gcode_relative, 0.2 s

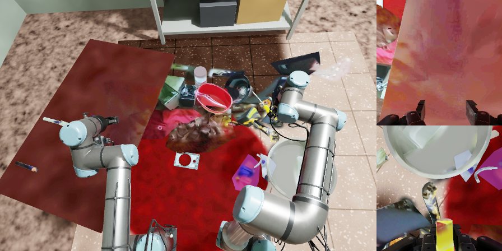R 621 -350 294, -1 0 -100, -57 82 0, 26. L 541 452 434, 56 9 -82, -16 99 0, 62. Camera 146 -2 1266, 40 9 -91, 3 -100 -8

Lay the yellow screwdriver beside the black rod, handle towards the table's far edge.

T1 G91 G1 X-6.0 Y36.9 Z7.0 A-0.1 B0.1 C12.9 S0.4
T2 G91 G1 X-6.6 Y-48.1 Z3.3 A0.0 B-0.2 C-10.3 S62.4
